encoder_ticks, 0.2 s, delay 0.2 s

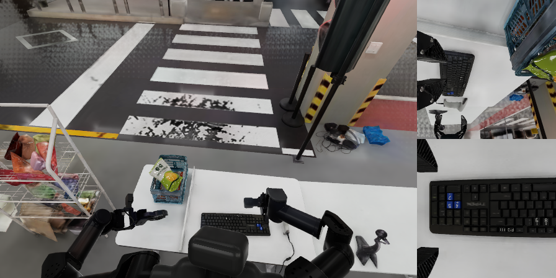R joints -68 -54 90 -107 1 50 61, 436 -268 134, 4 0 -100, 100 5 4, 97. L joints 12 68 1 -93 116 57 -12, 375 290 214, 39 -77 -51, 9 -52 85, 24. Camera -101 31 1332, 69 3 -72, 6 -100 2
1274,1429,3073,835,2055,2615,2738,97,2186,2827,2059,990,3373,2698,1908,24

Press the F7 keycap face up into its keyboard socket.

1267,1402,3070,822,2054,2600,2745,96,2186,2827,2059,990,3373,2698,1908,23
